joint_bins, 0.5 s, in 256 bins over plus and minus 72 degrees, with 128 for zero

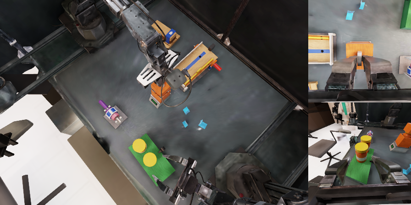R joints 68 3 75 52 -66 -7, -193 -218 100, -31 90 -29, 95 31 -3, 68. L joints 1 15 -4 1 65 -2, 9 -4 163, 0 -24 -97, -100 -2 0, 7. Camera -187 -190 793, 19 22 -96, 74 -67 -1

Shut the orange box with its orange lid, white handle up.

128 128 128 128 128 128 254 128 130 128 128 127 128 0
